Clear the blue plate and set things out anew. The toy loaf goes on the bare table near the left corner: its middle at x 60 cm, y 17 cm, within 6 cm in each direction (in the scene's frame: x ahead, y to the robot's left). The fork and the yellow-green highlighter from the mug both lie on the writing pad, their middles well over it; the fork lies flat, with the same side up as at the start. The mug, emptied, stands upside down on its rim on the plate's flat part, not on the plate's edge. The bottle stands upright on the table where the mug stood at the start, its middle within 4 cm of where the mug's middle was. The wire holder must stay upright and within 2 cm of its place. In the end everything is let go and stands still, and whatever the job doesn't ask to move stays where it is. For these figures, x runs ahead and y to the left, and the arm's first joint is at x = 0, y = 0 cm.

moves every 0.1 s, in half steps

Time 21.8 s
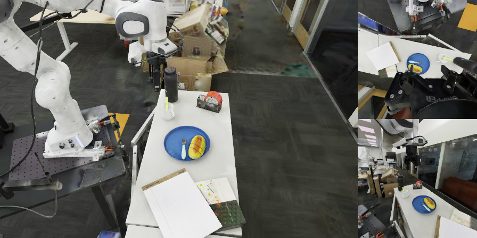C543 R475648456496600495490504599089e362554440

R501506510501506501460
R503514517501512504460
R505526534503524509460
R508536551505534511465
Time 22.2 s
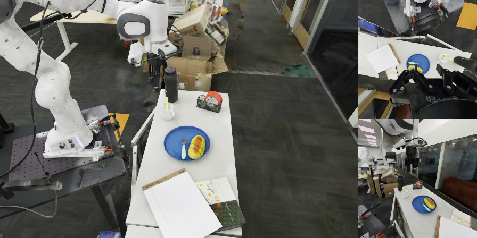C543 R475651458493600496496503600060e364554440

R513546565507544516476
R519550574508550517486
R523554578508552517500
R526556581508554520500
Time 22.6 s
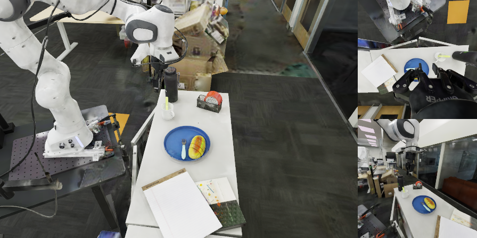C543 R475658468485599503519500598041e372553443

R526556581508556520500
R526556581508556520500
R526554581507556518500
R524554582507556518500
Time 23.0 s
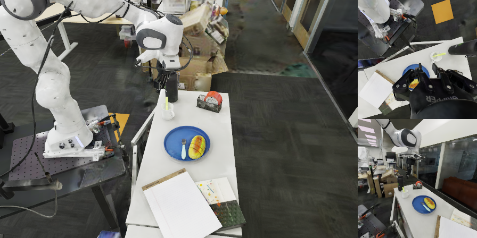C543 R476667479477597512544500590041e384554447

R524554582507556518500
R524554582508556520500
R524556582508558520500
R524556582508558520500
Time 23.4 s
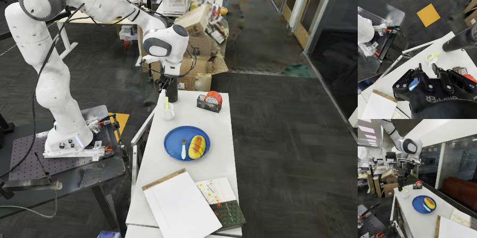C543 R478675490473594522567502574041e393556450

R524556582508556520500
R524556582508556520500
R524556582508556520500
R523554581507554518500
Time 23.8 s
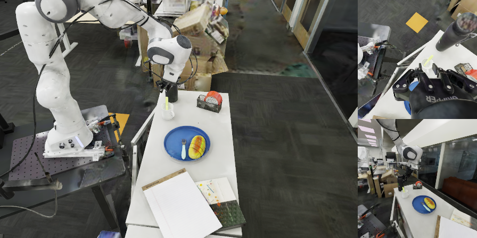C543 R480683500472590532582505556041e400558453

R519538560505542514500
R516538548503534511500
R516534540504528510500
R515534536503526509500
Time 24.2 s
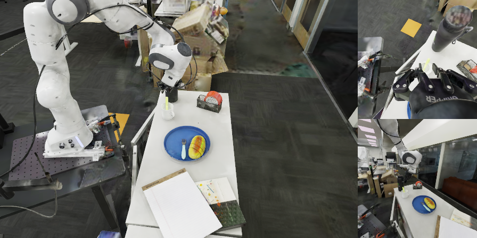C543 R481690507473588539591510541041e406561455

R515532533503522509500
R512528530503518506500
R512522527503516506500
R511518523501514504500
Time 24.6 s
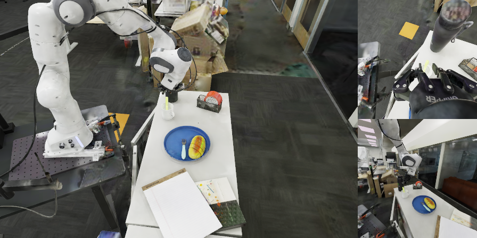C543 R482695511473587542594513533041e410563457

R510516519501510504500
R510516516501508501500
R511516514501508501500
R510516513501506501500
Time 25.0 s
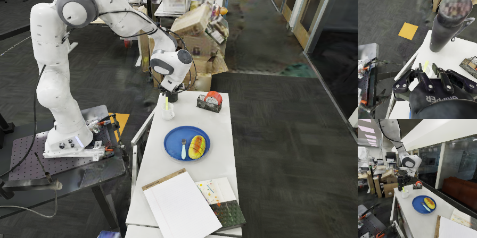C543 R482697511474586543594513531041e411564458

R508510511501506501500
R508506511
R508502511
R508498511
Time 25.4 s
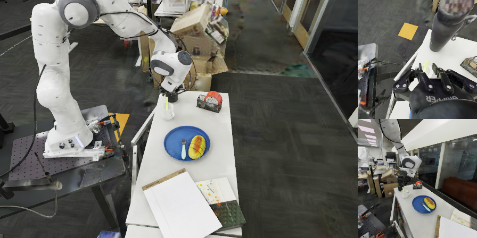C543 R482698512474586543594514530041e412564458

R508498511
R508498511
R507498510
R507500510
R506500509
R504500507
R504500507
R504500507
R504500507
R504500507
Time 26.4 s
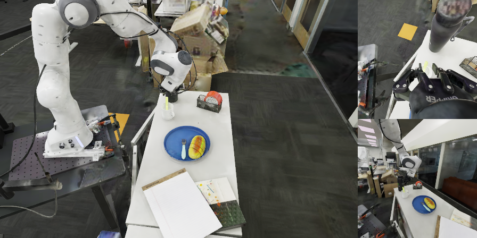C543 R483698512474586544595513530041e412564458

R504500504
R503502503
hold
hold
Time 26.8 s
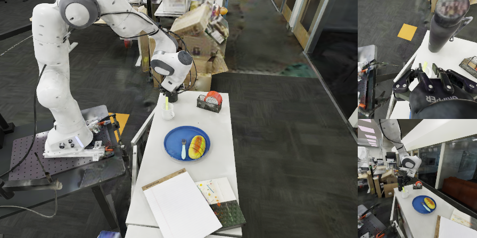C543 R483698513474586544595514528041e413565458

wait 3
R501514501
R501528501
R498544507
R494556511
R493560515
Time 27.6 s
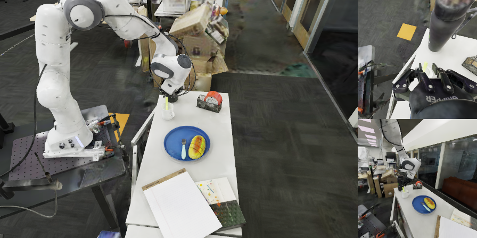C543 R483704514475586544595515526041e415566460

R493560515
R496550513503494497500
R498540510503494497500
R500524506503494497500
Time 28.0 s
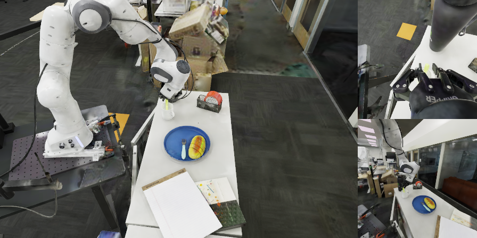C543 R481712516474586544595515526041e419570462

R501510501
R501502501503496497460
R503500500503496497460
R500500500503496497463
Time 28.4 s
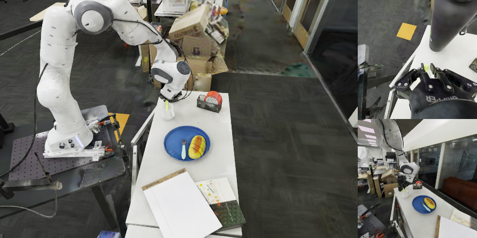C543 R482713516474586544595515526022e420570462

R499500499503496497473
R499502499503494497484
R499502499503494497486
R497486500503494497486
R496470501503494497486
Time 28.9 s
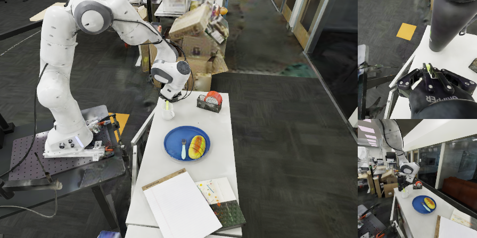C543 R482712517475586544595515526014e420570462

R493450504
R489430503
R483414503
R477406500
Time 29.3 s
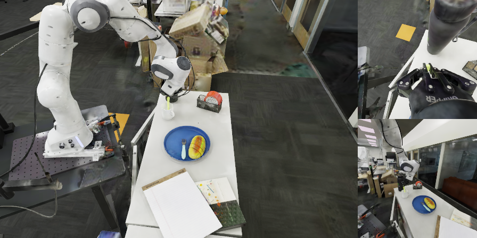C543 R483706519476586546595512527014e417568461

R472404494
R468408490
R465412484494496503490
R466414480494496503490
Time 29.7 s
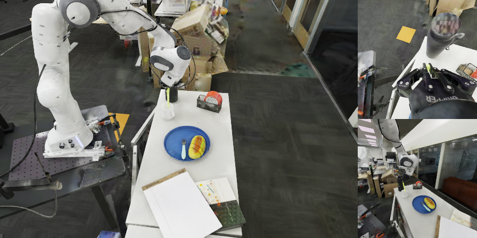C543 R483694521476585546595512528014e411564459

R472434449489496500490
R480452416483496497490
R482472406482496495490
R485488395480496497490
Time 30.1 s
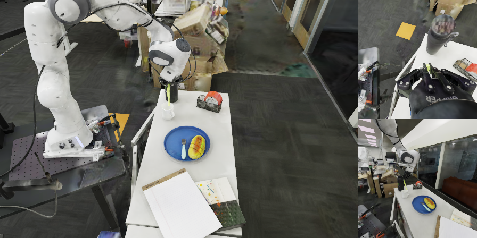C543 R484688514478589541596511527014e405561457

R487500392480496497490
R490508387479496495490
R493512384479496495490
R497512383479498493490
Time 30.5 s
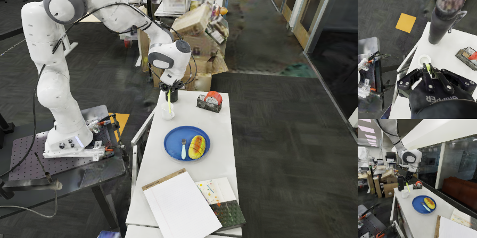C543 R485690500479592532595512527014e404560455

R499512384480498491490
R499510384479498490490
R497510385477496491490
R499510387477496491490
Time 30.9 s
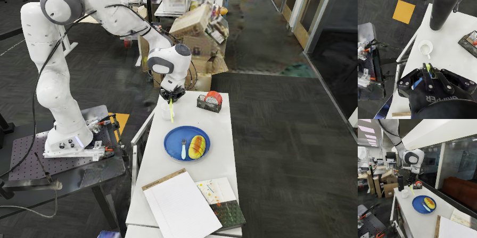C543 R488694485483596523596510527014e404560453

R497510388479496490490
R499510387480496491490
R499510387480496491490
R499510387479496493490
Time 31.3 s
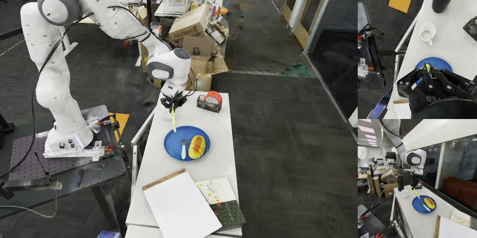C543 R491696471487598514596508527014e405560451

R500512388479498493490
R500514391479498493490
R500516391479496493490
R503518391479496493490
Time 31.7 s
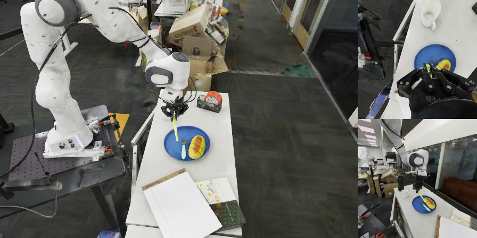C543 R493698458491599506596507526014e405560449

R503522391479496493490
R506524391479496493490
R506524391479496493490
R506524391479496493490
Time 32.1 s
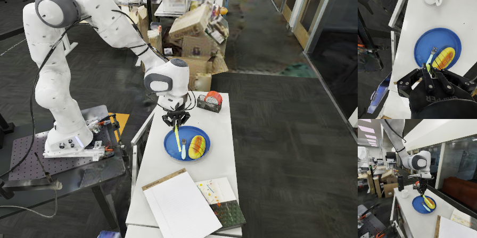C543 R496701442496600495596505526014e407561448

R506524391479496493490
R504524393479496493490
R504524393480496494490
R506524394480496494490
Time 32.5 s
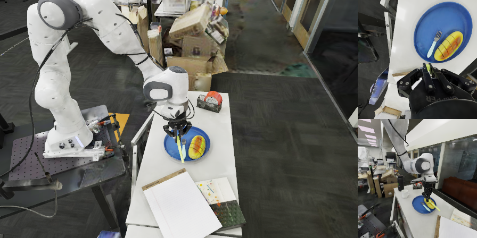C543 R499705427501599485597503526014e411562446

R506524394480494494490
R509522394480494494490
R509522394479496495490
R511522394477496494490
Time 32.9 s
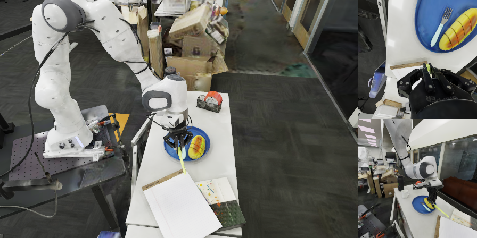C543 R500708413505597476596502526014e415565445

R516522393477496494490
R517524394477494494490
R518526396479494495490
R518528398479494495490
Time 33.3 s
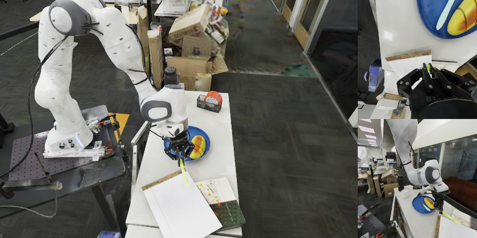C543 R503711398509594467596500527014e421568445

R517536411480496497490
R514542425483496497490
R511536448486494500490
R508538462489494500490
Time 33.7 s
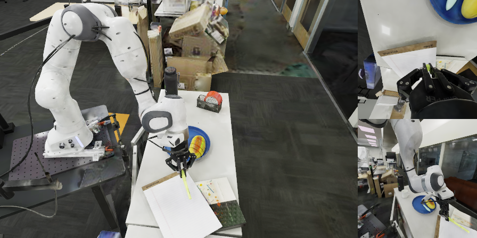C543 R505717388512592461596499527014e428574446

R505534473490494501490
R503530477493496501490
R500526480493496501490
R500522483494496503490
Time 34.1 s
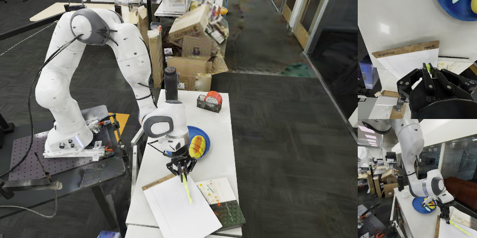C543 R506721386512591460596499527014e432578447

R499520484494496503490
R497518486496496501490
R497516489496496501490
R495514489497496503490
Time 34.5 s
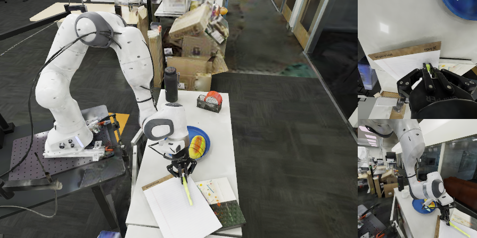C543 R506725386513590459596499527014e435581448

R495510489497496503490
R496504490497496503490
R496502490
R496502490
R494502491
R493502490
R493502490
R493502490
R493502490
R493502490
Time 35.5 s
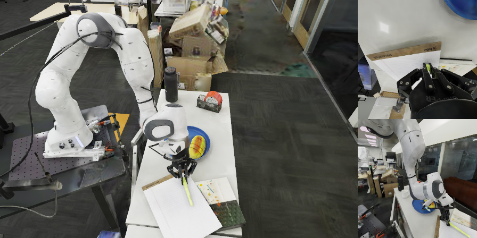C543 R506725386513590459596499527014e435582448

R493502490
R494502491
R494502494
R496502499
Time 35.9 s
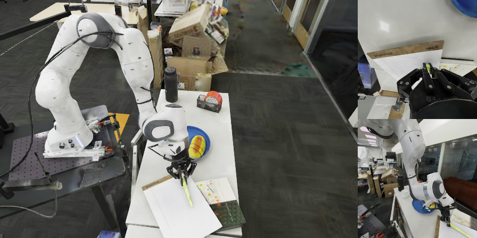C543 R506725385513590458596500529014e435582448

hold
hold
R499500499500500500523
R500500500500500500523
